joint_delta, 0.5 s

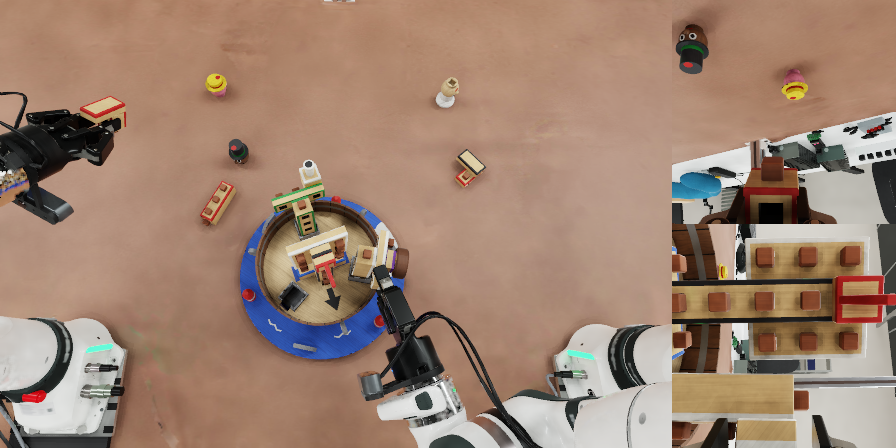R joints 87 17 22 -147 -94 84 72, 131 -67 207, 94 35 0, 0 0 100, 55. L joints -39 -48 44 -169 147 175 74, 379 402 273, 77 -34 -54, 45 89 9, 32. Camera 0 1 849, 32 1 -95, 1 -100 0

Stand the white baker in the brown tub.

R517497510497526490501501 L500500500500500500500469
